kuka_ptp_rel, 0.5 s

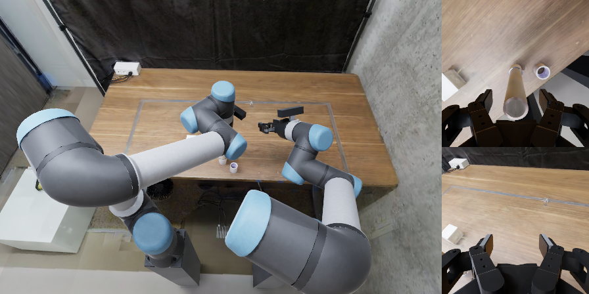R joints -208 -112 149 -160 -47 -33, 437 -141 231, 68 41 -61, 39 -90 -17, 62. L joints -227 -95 121 -116 -90 -6, 382 41 170, 0 1 -100, -65 -76 0, 62. Camera -195 29 1016, 55 2 -84, 3 -100 0

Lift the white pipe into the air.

R: PTP_REL {A1 -0.20, A2 8.23, A3 1.08, A4 -10.48, A5 6.22, A6 -5.38}
R: GRIP(62.0)
